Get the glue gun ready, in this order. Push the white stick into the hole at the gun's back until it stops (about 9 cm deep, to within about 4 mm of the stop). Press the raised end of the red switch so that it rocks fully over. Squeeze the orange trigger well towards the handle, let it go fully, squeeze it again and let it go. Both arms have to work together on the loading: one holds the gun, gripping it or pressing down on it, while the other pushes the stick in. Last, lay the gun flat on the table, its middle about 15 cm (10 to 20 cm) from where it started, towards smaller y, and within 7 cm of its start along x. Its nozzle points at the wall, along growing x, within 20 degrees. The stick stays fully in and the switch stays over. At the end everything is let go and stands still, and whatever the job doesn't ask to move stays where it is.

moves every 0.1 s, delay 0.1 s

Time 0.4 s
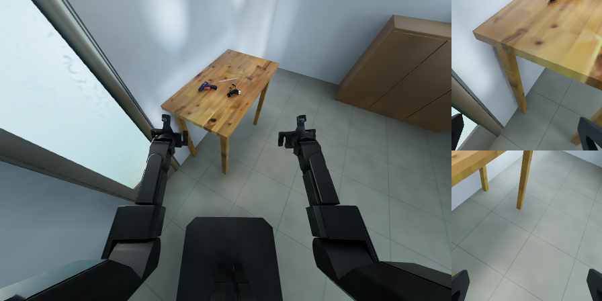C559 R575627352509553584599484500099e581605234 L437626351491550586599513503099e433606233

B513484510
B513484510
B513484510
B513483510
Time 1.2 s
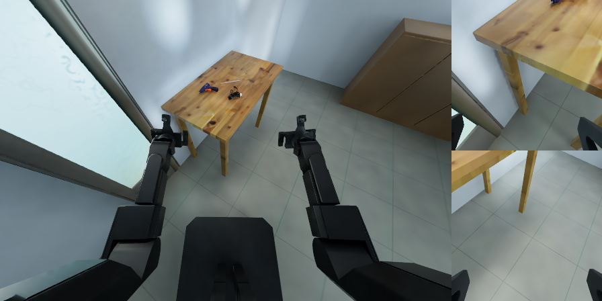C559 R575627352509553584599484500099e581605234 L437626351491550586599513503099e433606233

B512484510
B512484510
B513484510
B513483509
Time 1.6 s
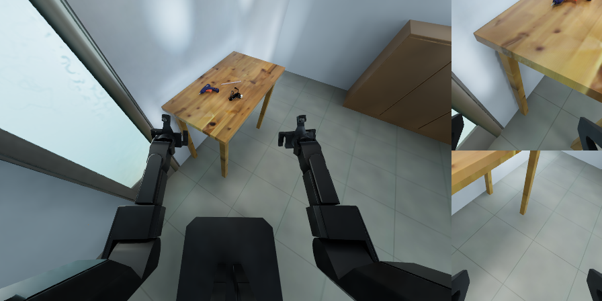C559 R575627352509553584599484500099e581605234 L437626351491550586599513503099e433606233

B513483509
B513483509
B513483510
B513484510
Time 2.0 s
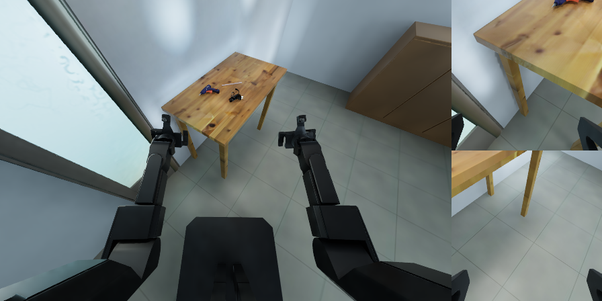C559 R575627352509553584599484500099e581605234 L437626351491550586599513503099e433606233

B512484510
B512484510
B512484510
B513484510
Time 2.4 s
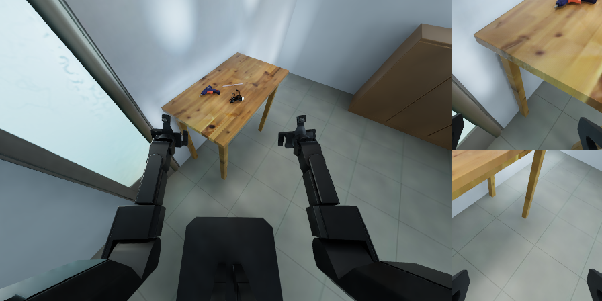C559 R575627352509553584599484500099e581605234 L437626351491550586599513503099e433606233

B513484509
B513483509
B513483509
B512483510
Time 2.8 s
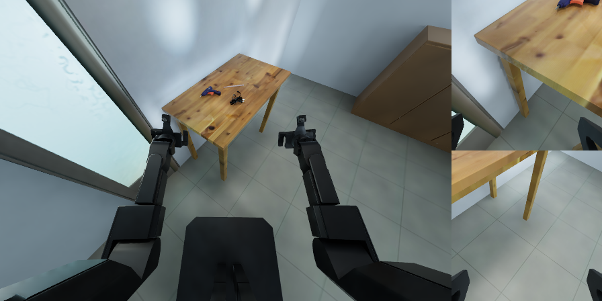C559 R575627352509553584599484500099e581605234 L437626351491550586599513503099e433606233

B512484510
B512484510
B513484510
B513484510
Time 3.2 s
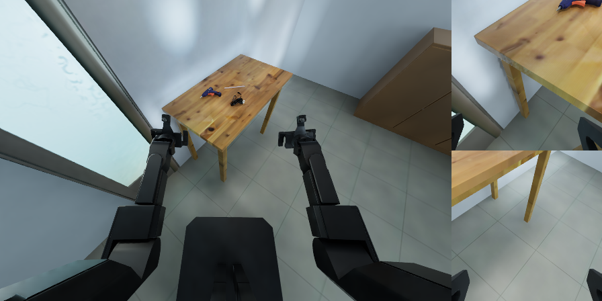C559 R575627352509553584599484500099e581605234 L437626351491550586599513503099e433606233

B513483509
B513483509
B513483509
B512483510
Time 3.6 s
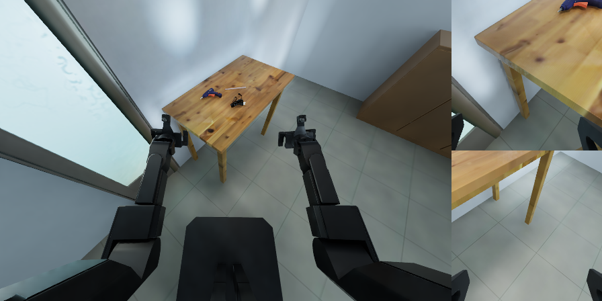C559 R575627352509553584599484500099e581605234 L437626351491550586599513503099e433606233

B512484510
B512484510
B513484510
B513484510
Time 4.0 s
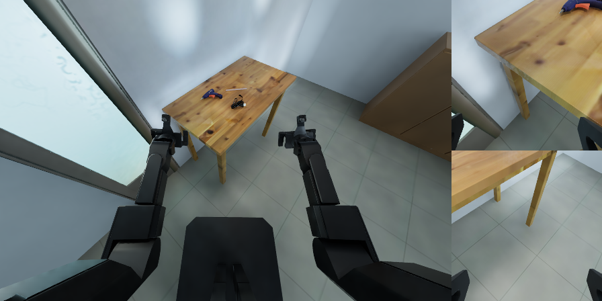C559 R575627352509553584599484500099e581605234 L437626351491550586599513503099e433606233

B513484510
B513483509
B512483509
B512483509
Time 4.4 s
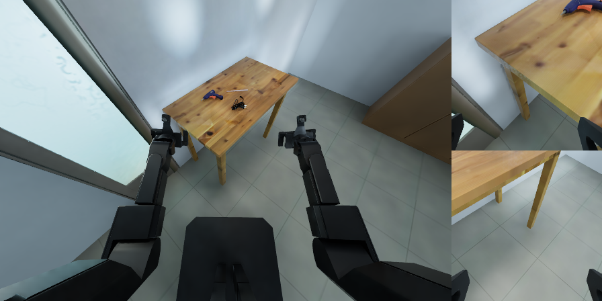C559 R575627352509553584599484500099e581605234 L437626351491550586599513503099e433606233

B512483510
B512484510
B513484510
B513484510
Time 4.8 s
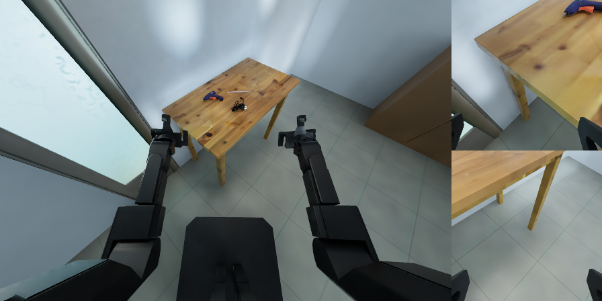C559 R575627352509553584599484500099e581605234 L437626351491550586599513503099e433606233

B513484510
B513483509
B512483509
B512483509
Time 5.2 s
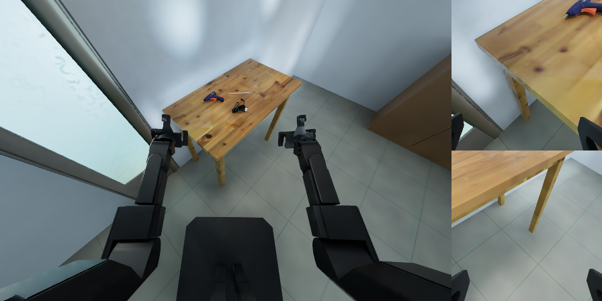C559 R575627352509553584599484500099e581605234 L437626351491550586599513503099e433606233

B512483510
B513484510
B513484510
B513484510
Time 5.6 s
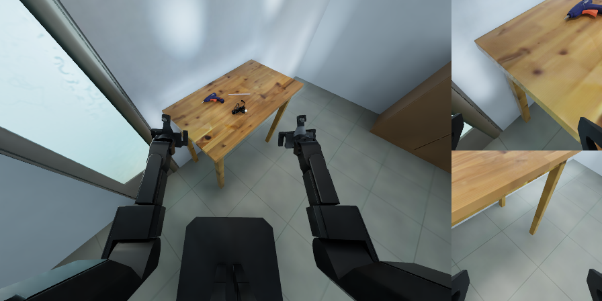C559 R575627352509553584599484500099e581605234 L437626351491550586599513503099e433606233

B512484510
B512483510
B512483509
B512483509
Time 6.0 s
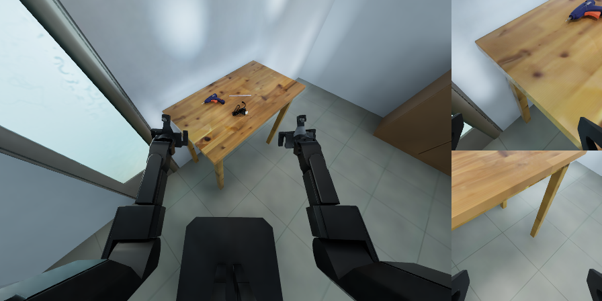C559 R575627352509553584599484500099e581605234 L437626351491550586599513503099e433606233

B513483509
B513484510
B513484510
B513484510
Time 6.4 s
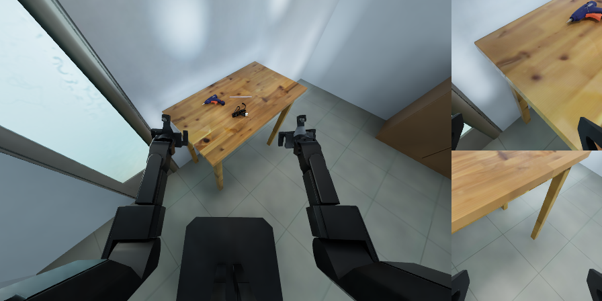C559 R575627352509553584599484500099e581605234 L437626351491550586599513503099e433606233

B512484510
B512483509
B512483510
B512483509
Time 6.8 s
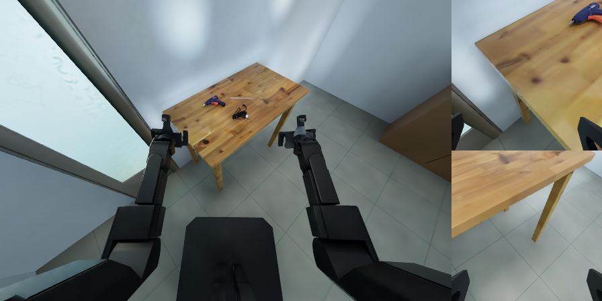C559 R575627352509553584599484500099e581605234 L437626351491550586599513503099e433606233

B512483510
B513484510
B513484510
B513484510
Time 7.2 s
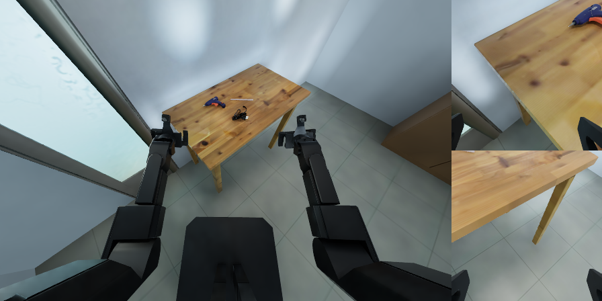C559 R575627352509553584599484500099e581605234 L437626351491550586599513503099e433606233

B512484510
B512483509
B512483510
B512483510
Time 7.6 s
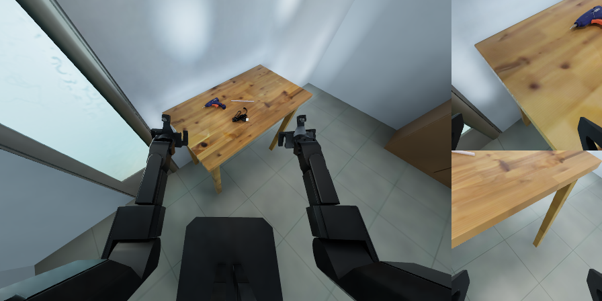C559 R575627352509553584599484500099e581605234 L437626351491550586599513503099e433606233

B513483510
B513484510
B513484509
B512484509
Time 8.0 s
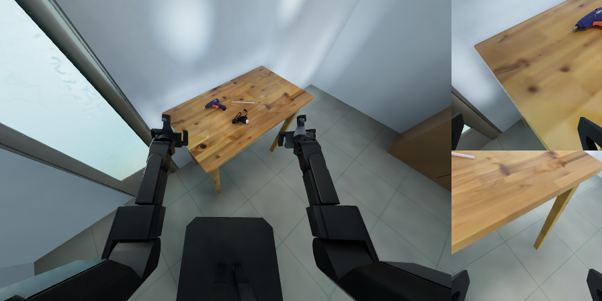C559 R575627352509553584599484500099e581605234 L437626351491550586599513503099e433606233

B512483510
B512483510
B512483510
B512483510
